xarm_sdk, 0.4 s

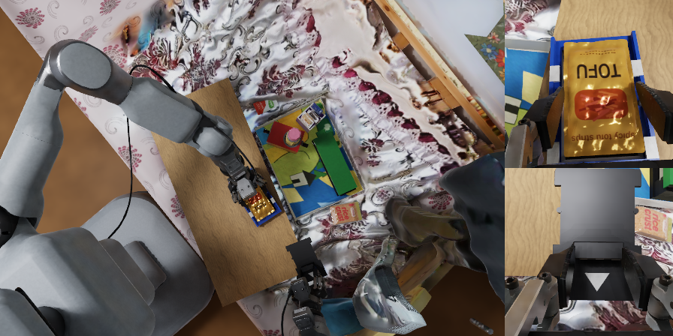R 401 -315 194, 38 35 -86, 92 -24 31, 40. L 409 -72 140, -7 -64 -76, -99 11 0, 61. Camera 438 -45 1390, 2 5 -100, 78 -63 -1
right.set_servo_cartesian([401.4, -315.1, 194.0, 160.1, -24.5, 83.7])
right.set_gripper_position(337)
left.set_servo_cartesian([409.3, -72.0, 139.9, 180.0, -40.4, -96.1])
left.set_gripper_position(513)

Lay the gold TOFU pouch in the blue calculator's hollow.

right.set_servo_cartesian([401.4, -315.4, 194.0, 160.1, -24.5, 83.7])
right.set_gripper_position(0)
left.set_servo_cartesian([411.1, -71.3, 130.7, 180.3, -40.0, -96.4])
left.set_gripper_position(173)
